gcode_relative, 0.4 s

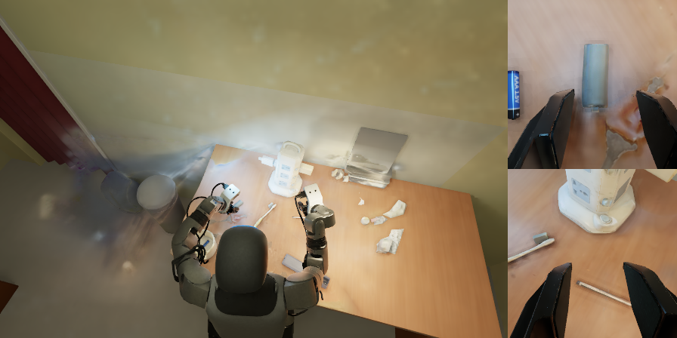R 348 -191 152, 68 28 -68, 38 -93 -1, 38. L 372 87 40, 38 -38 -84, -67 -74 3, 46. Camera -128 -25 1074, 56 3 -83, 5 -100 0

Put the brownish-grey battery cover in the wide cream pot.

T1 G91 G1 X0.0 Y0.0 Z0.0 A0.0 B0.0 C0.0 S38.7
T2 G91 G1 X4.4 Y-2.1 Z-5.7 A0.0 B0.0 C0.0 S47.1
